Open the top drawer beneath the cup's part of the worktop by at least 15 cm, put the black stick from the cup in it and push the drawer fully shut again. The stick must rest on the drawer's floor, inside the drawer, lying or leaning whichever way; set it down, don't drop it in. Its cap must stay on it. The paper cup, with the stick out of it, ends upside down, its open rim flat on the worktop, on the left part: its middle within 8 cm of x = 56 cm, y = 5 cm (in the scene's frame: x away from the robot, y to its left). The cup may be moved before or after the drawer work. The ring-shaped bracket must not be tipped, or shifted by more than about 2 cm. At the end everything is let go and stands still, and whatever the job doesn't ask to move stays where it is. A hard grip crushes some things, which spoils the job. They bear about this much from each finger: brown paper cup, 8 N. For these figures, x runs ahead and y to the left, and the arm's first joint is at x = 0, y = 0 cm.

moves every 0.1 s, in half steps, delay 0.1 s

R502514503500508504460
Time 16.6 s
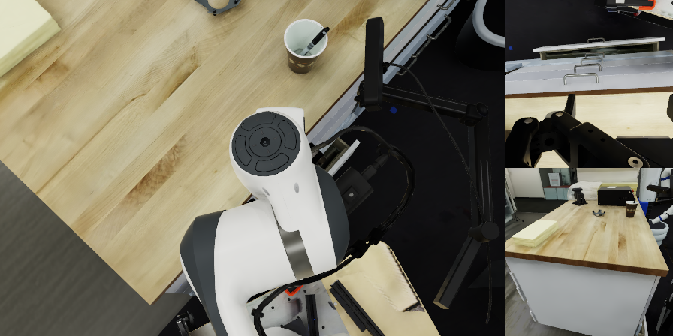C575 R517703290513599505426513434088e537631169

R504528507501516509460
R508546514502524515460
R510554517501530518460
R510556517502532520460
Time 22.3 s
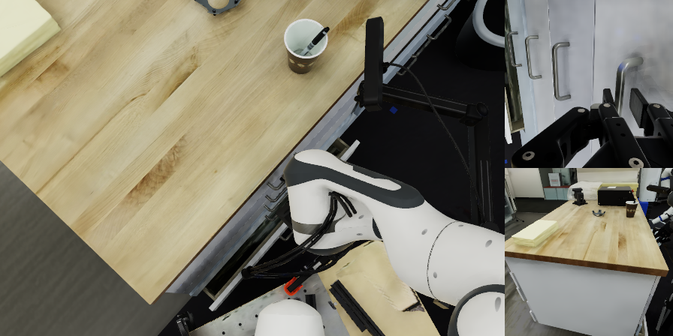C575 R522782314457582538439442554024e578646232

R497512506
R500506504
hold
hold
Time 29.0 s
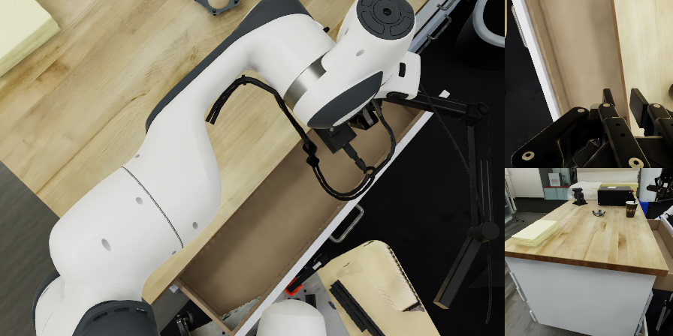C575 R541712330500600505442496581024e459641238

R489486573502510487500e504508528
R493492548501506490500e505504520
R496496544502506492500
R494496554504510491500
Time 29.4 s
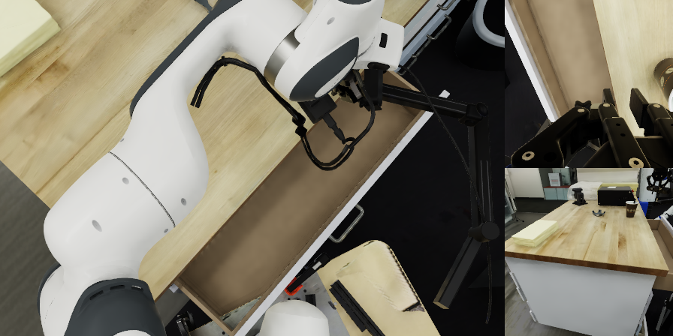C575 R538710342508599507446498584024e459643242

R489496576505510488500
R497500550502506492500
R497502546501506495500
R494498557502508492500
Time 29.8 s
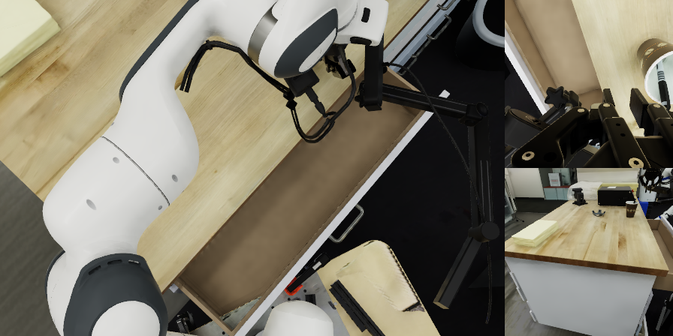C575 R537709354515598510451499587024e459647248

R491498572505510488500
R497504550501508490500
R499502538501506495500e510506522
R498496536502504496500e513498518
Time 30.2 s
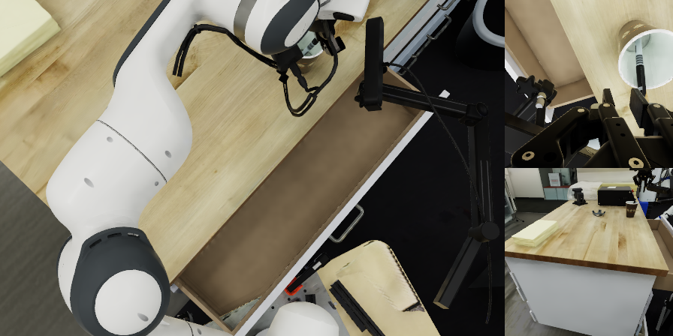C575 R535709365522597511456500590024e459651254

R498496536501504495500
R498502529501504495500
R500502523500504496500
R499502519501504497500
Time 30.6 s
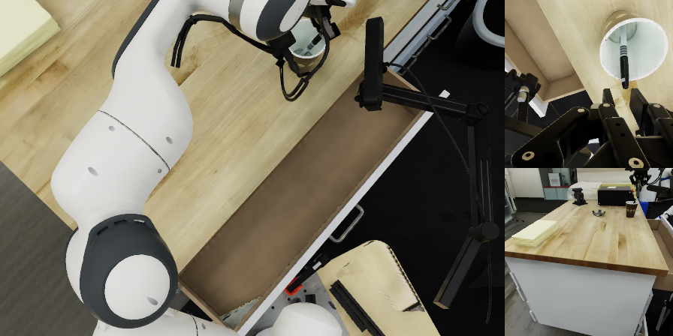C575 R534709371525596512458500591024e461652257

R500500516
R501500513501502497500
R499502514
R499502514500502496500
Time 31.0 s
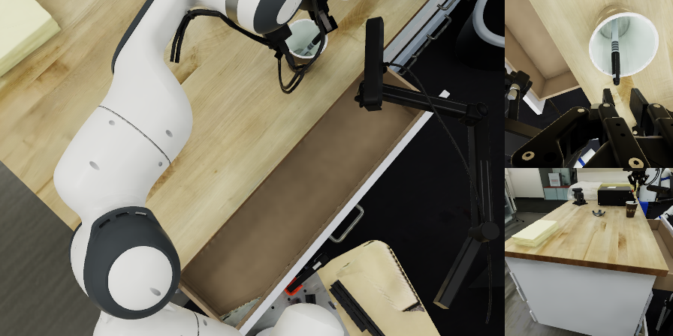C575 R534709375527595513459499591024e461653260

R502502511
R503500505
hold
hold
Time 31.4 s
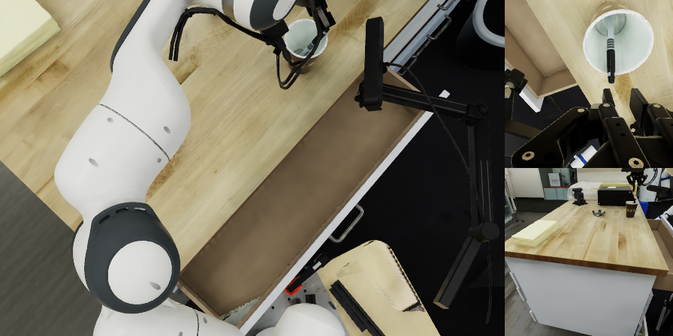C575 R534709376529595513460500592024e461655261

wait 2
R504512500500502500500
R506524503500504500500
R513540506500504500500
R515546510500504500500
R510530506
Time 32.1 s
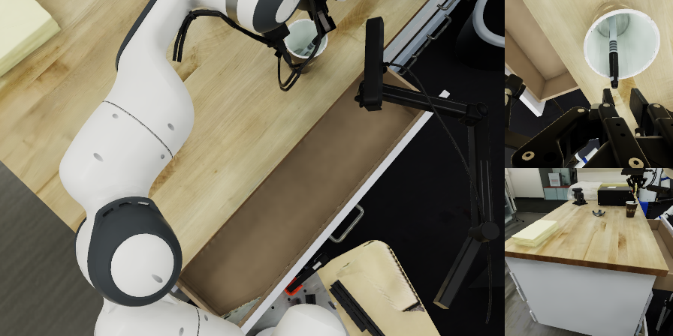C575 R535714377529595511462501593024e462656262

R508524507502504499500
R506522506
R510530506
R507520505
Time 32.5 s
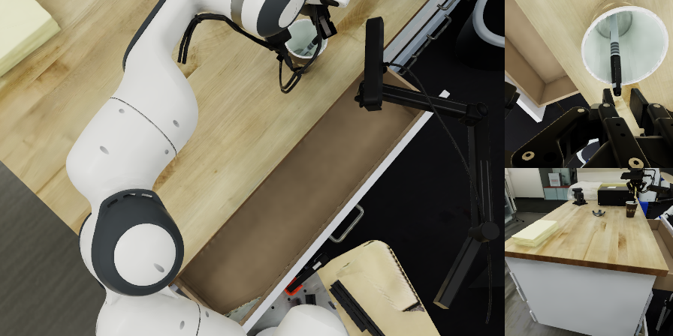C575 R537720378529595510465501594024e462658264

R504512502501502502500
R504512502
R505518501
R505516504502502499500
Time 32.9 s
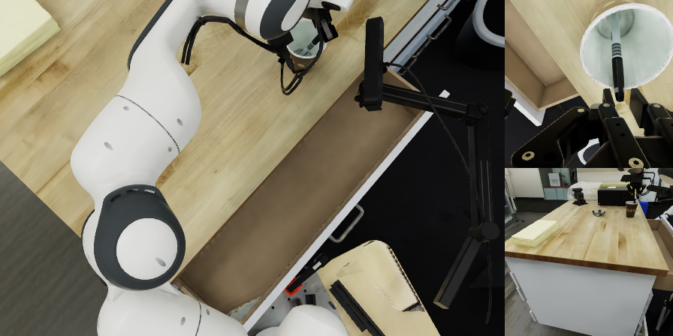C575 R538723378529595510466500594024e462660266

R505514504
R504516502e504498502
R505512501e505494501
R503504501
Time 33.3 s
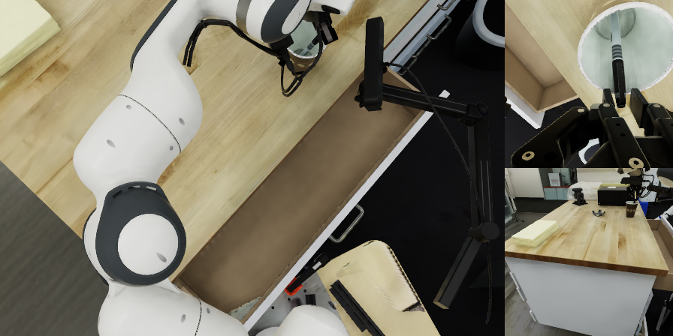C575 R539726379529595510467500594024e462661266

hold
hold
hold
R500500500500502500476
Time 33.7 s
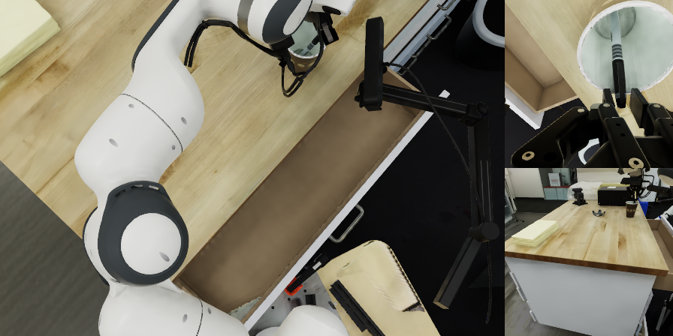C575 R539726379529595511466500594024e463660266

R502500499500502500476
R500500500500500500480
R500500500500500500490
R500474500500500500490
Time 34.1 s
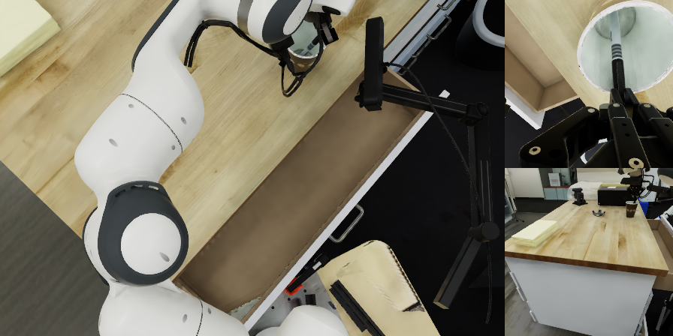C575 R539726379529595510467500594010e463659266

R500446500500500500490
R499410498
R499394498
R493398481492500507490
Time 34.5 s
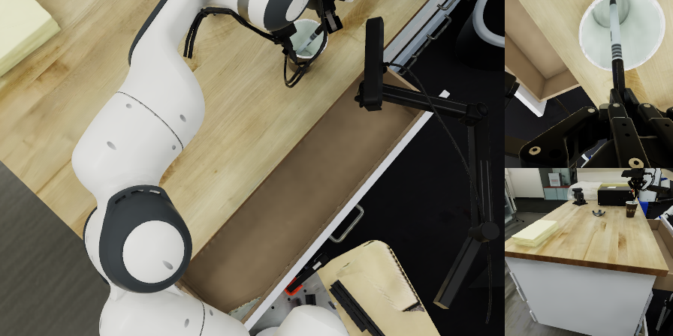C575 R539716379530595511467499594010e464657265

R485410462488498511490e537440481
R484442445484496516490e536440474
R479468436482494520490
R480490442482496517490
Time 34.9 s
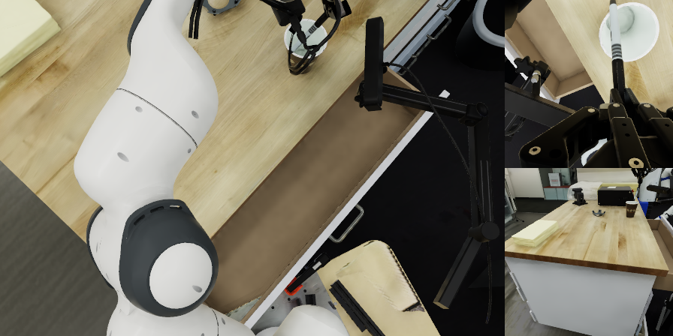C575 R537697370520598503464504593010e471645261

R481492444486496515490
R479490436486494515490
R477492425487494517490
R478500430490492515490
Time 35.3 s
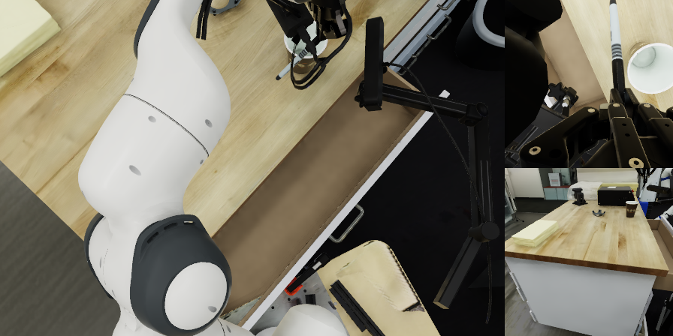C575 R532695358508599492460510591010e474639257

R478508430491492512490
R478512430491494512490
R485506458495496507490e501482469
R488506459495496507490e504480467
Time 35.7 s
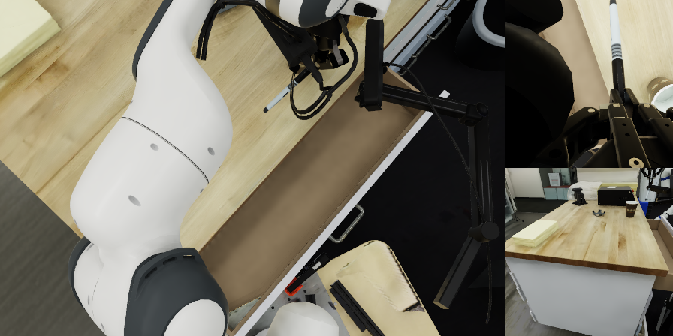C575 R528696344499599486454512588010e473634248

R484508445493494508490
R478512427491494512490
R487506457497496506490
R487512461497496506490
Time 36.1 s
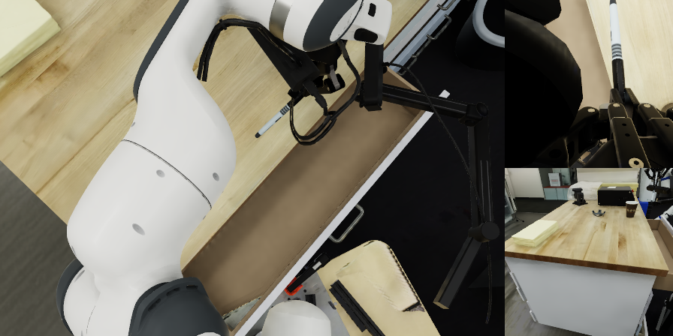C575 R525698334494598481450513586010e473631242

R484518449494494510490
R478524430494492513490
R488512459497496506490
R488518463497496506490
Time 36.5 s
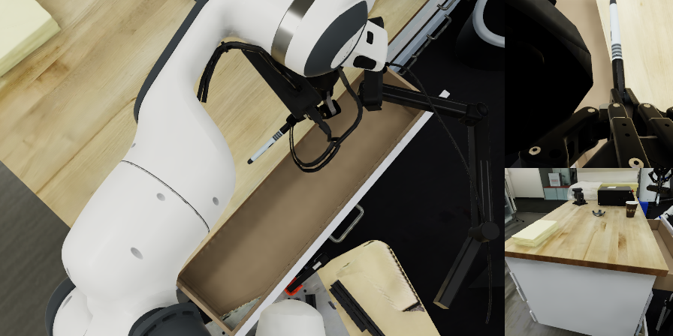C575 R521702323487596476445513583010e471630236

R486528455496494509490
R480540438495494512490
R489522465500496507490
R488528472499496505490
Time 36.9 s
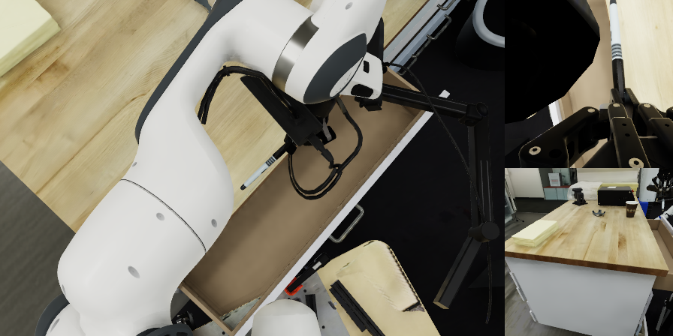C575 R519708313482594472441513580010e469630231

R489538465498496508490
R484556449495494512490
R491532473501496506490
R490530476501496506490
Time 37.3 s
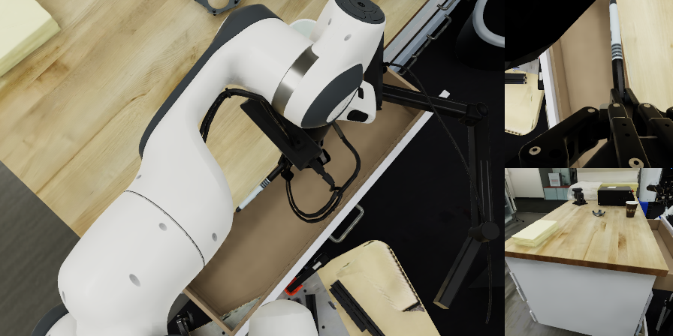C575 R516716305478592468438511577010e468631228

R488538468499494510490
R484558452497494511490
R491536477
R490532478499498505490e506494490
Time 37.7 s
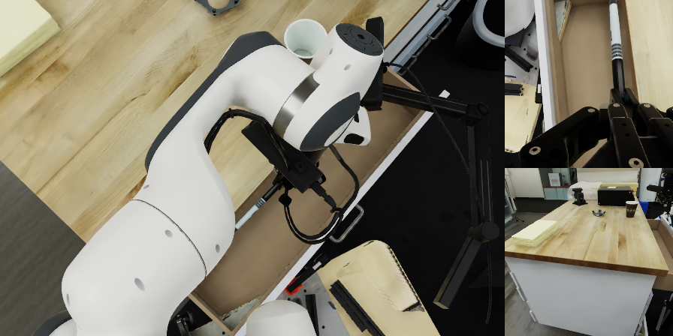C575 R514724298473590466434508575010e467631226

R488540468498496508490e507494492
R486558452497494511490
R493536476501496506490
R488532479500496507490
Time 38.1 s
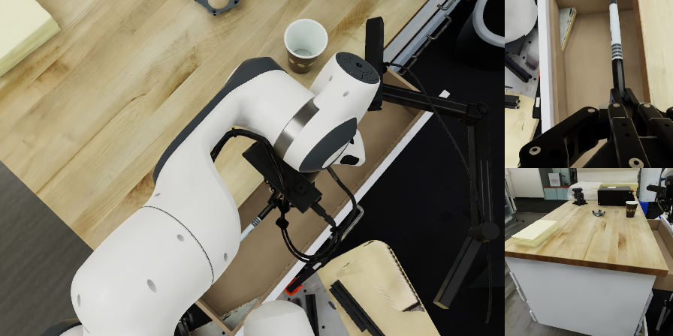C575 R512733290470588463431506572010e468630225

R487540470499494510490
R487554457497494511490
R492536475
R491524484499498505490
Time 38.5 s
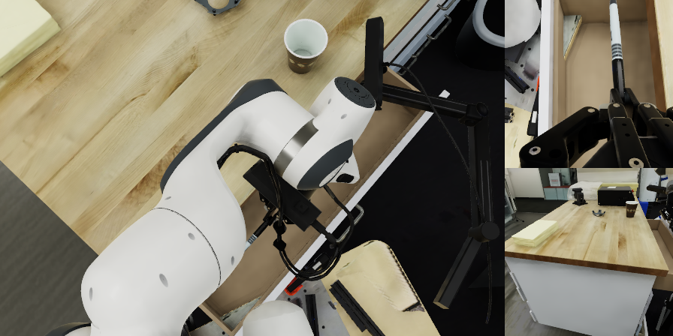C575 R510741284466585460428503569010e469629225

R493524483
R493528481499498505490
R495522487
R493516492500498504490
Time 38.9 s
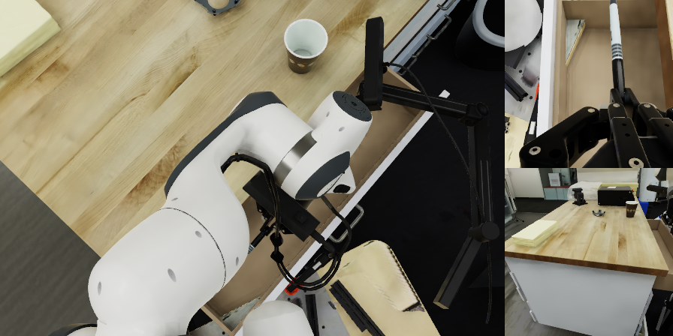C575 R508746280464583458426502568010e470628225

R496514493
R499514494
R499512494499500503490
R496512493
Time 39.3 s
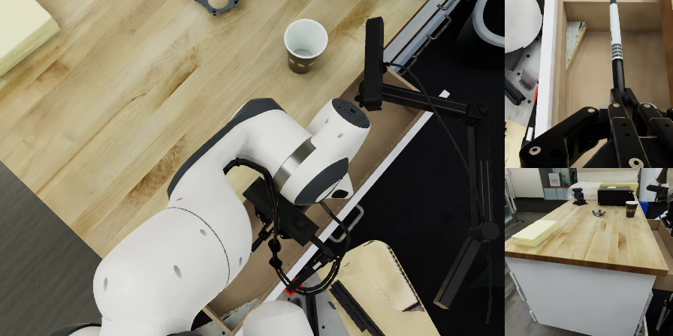C575 R507749277463583457426501567010e471628226

R497512495
R499508498
R498504501
hold
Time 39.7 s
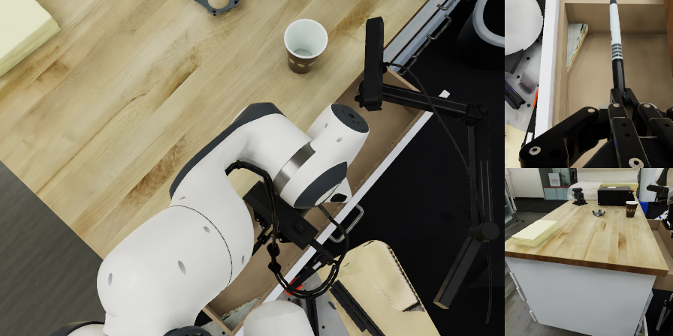C575 R507750276462582457425501567010e472627226

hold
hold
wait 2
R500526500
R500552500
